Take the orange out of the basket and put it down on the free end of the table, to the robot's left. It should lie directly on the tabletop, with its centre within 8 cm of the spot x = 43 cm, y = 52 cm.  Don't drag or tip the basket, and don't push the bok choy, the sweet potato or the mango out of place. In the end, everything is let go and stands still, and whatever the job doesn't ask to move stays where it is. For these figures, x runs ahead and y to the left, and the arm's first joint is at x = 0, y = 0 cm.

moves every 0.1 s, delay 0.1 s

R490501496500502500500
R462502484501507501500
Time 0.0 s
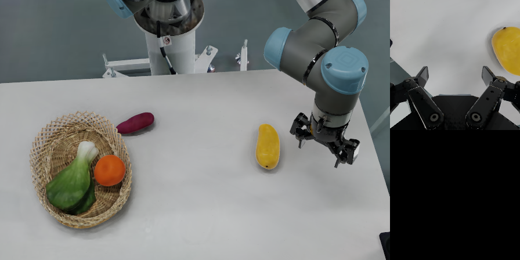C563 R574714341513598488577483438088

R420504470502514502500
R370506458504522503500
R385504464503520503500
R350506464505526504500
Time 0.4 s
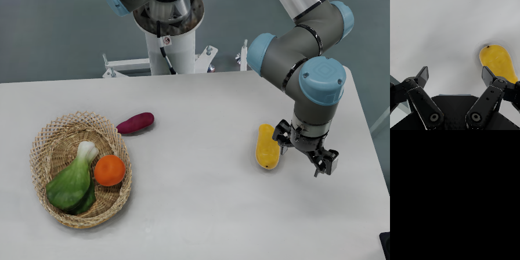C563 R558715335511599489571485431088

R385504476504520503500
R350505480505526503500
R383504487504520502500
R348505495505526502500
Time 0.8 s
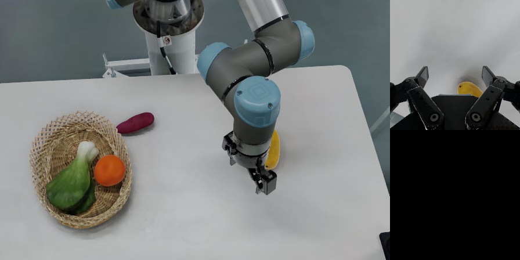C563 R526716328506599491556489418088

R383504499504520502500
R353505509505525502500
R388503510504519502500
R367504521505523502500
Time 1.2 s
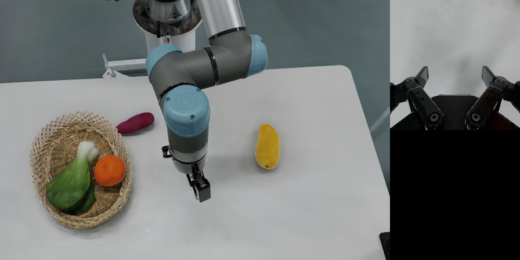C563 R494718328503600494540494409088

R400503519504518501500
R388503527504521501500
R392503532504520501500
R407502530503518501500
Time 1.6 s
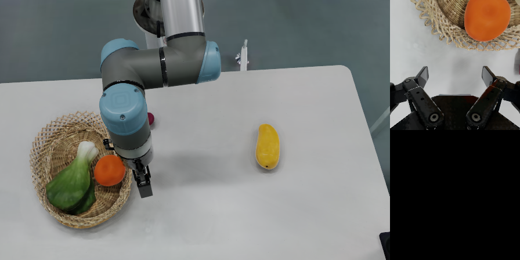C563 R466719332501600498524498403088

R433501523502513500500
R459500516502508500500
R478500509501504500500
R490499505
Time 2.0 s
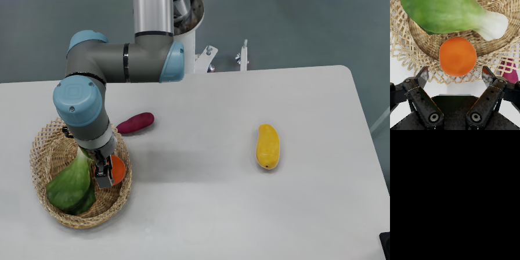C563 R448720339500600500512500401088

R495499502
R498499501
hold
hold
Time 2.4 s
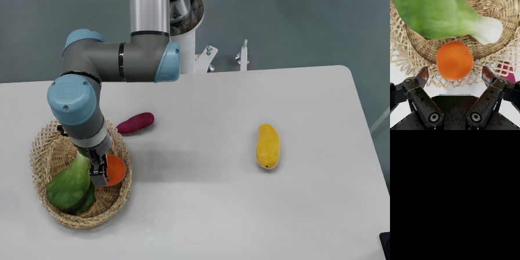C563 R446720339500600500511500401088

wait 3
R501505500
R501510500
R501514499
R501518499
R501522499
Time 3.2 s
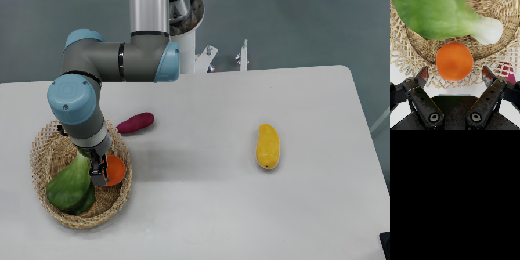C563 R446721339500600500511500401088

R501523499
R501523500
R500523500
R500523500
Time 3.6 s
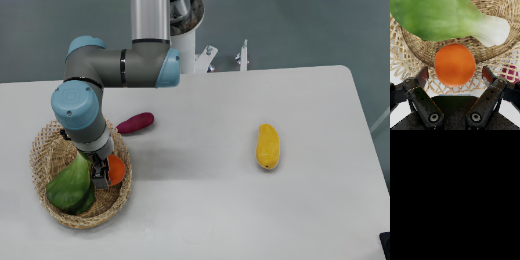C563 R446725339500600500511500401088

R500523500
R500522500
R500520500
R500517500
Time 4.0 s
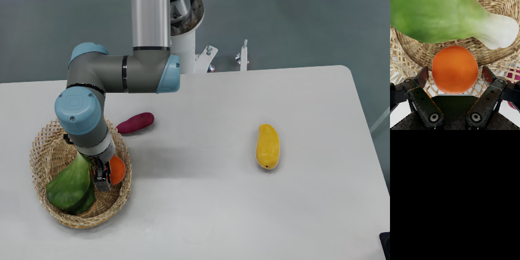C563 R446730339500600500511500401088

R500515500
R501512500
R501509500
R501507500500500500460
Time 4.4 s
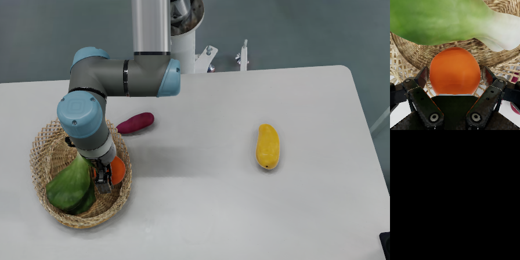C563 R446733339500600500511500401088

R500505500500500500460
R500504500500500500460
R500503500
R500502500500500500460
